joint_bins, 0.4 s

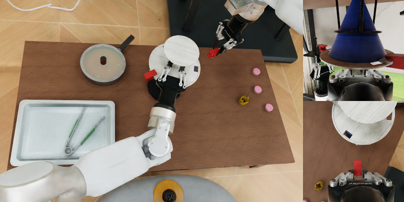R joints 21 70 -77 41 15 5 -76, 638 -198 391, -5 8 -100, 92 39 -1, 20. L joints 30 -68 57 -75 147 33 50, 596 -49 423, 93 -33 15, 34 94 0, 27. Camera 158 198 1068, 39 -20 -90, -10 -98 18

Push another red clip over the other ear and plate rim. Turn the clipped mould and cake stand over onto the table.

126 135 128 123 128 126 129 20 128 128 128 128 128 128 128 29
